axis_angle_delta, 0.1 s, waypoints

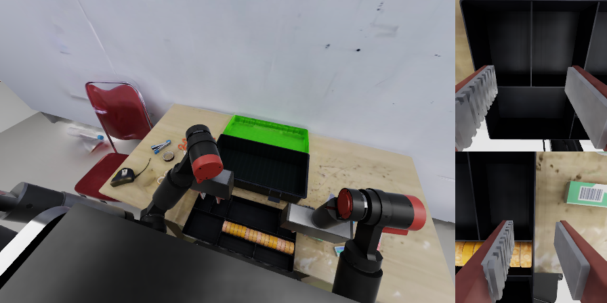R 318 -131 83, 14 0 -99, 0 -100 0, 29. L 334 156 95, 0 0 -100, 0 -100 0, 47. Base. Head 18 52. Camera 106 18 660, 59 20 -78, 30 -95 -1

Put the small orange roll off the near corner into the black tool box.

right position: 0.0 -0.1 0.1; rotation: 0.05 0.97 -0.25 0.6; gripper: 2.8
left position: 6.1 4.0 1.0; rotation: -0.03 -0.03 1.00 40.5; gripper: 4.6
base: -0.1 0.0 0.0
head: -0.1 -0.3
